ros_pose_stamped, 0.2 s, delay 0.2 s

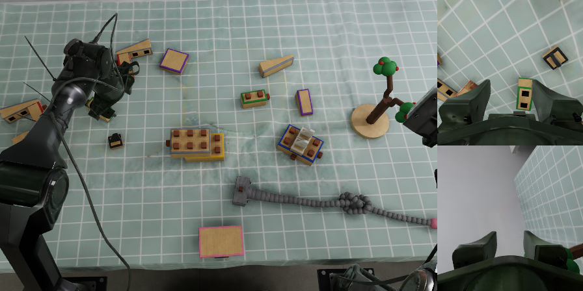R 354 -477 225, 88 -33 -33, -26 24 -94, 35. L 440 214 88, 16 2 -99, -85 52 -13, 58. Camera 3 -12 856, 38 -1 -93, -3 -100 0
right_pose: {position: {x: 0.3536, y: -0.4766, z: 0.2252}, orientation: {x: -0.419, y: 0.700, z: -0.453, w: 0.360}}
right_gripper: {position: 0.0354}
left_pose: {position: {x: 0.4398, y: 0.2139, z: 0.0878}, orientation: {x: -0.490, y: 0.868, z: -0.033, w: 0.076}}
left_gripper: {position: 0.0581}

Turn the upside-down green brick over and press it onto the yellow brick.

right_pose: {position: {x: 0.3691, y: -0.4157, z: 0.2402}, orientation: {x: -0.463, y: 0.643, z: -0.410, w: 0.452}}
right_gripper: {position: 0.0355}
left_pose: {position: {x: 0.4462, y: 0.2446, z: 0.0834}, orientation: {x: -0.471, y: 0.875, z: 0.024, w: 0.108}}
left_gripper: {position: 0.0575}
